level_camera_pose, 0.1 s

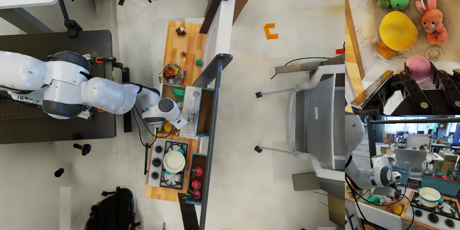R 32 1117 -2, 17 96 -23, 9 22 97, 33. Camera 1092, 0 100 4, 100 0 0
R508779249517596477509522597033

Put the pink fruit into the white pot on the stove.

R502766248518596478510521597000
